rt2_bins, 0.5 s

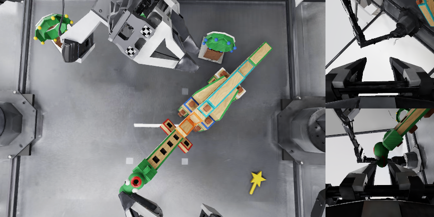R -131 52 272, 77 64 0, -4 5 -100, 24. L 99 -51 392, -51 -79 -34, 68 -13 -72, 52. Camera -7 -11 712, 9 -1 -100, 2 -100 1

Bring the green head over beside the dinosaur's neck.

0 107 150 88 128 130 128 255 128 128 128 128 128 128 22
